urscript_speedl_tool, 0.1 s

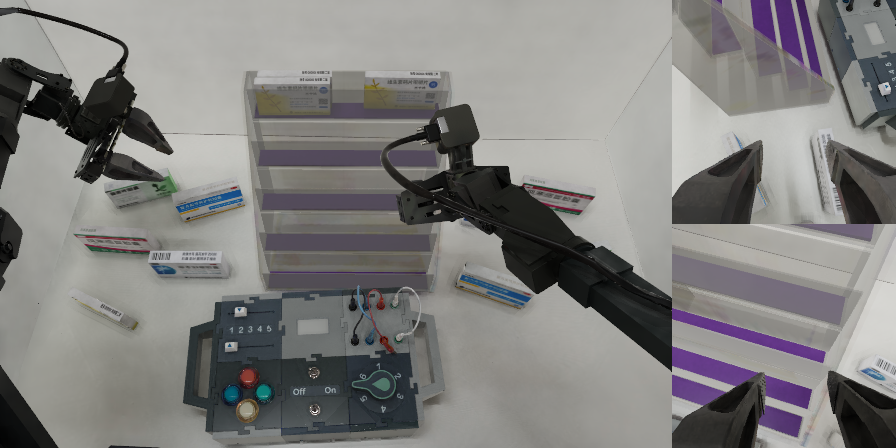R 136 610 407, -20 74 64, 96 1 29, 42. L -267 602 449, 70 71 -8, -17 6 -98, 42. Camera 862, 0 87 50, 100 0 0

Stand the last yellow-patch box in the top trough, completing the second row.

speedl(in_tool([0.023, -0.104, -0.013, 0.55, 0.02, -0.42]), a=5) # right
rq_move(89) # right
speedl(in_tool([-0.107, 0.091, 0.010, -0.07, -0.37, 0.11]), a=5) # left
rq_move(90) # left
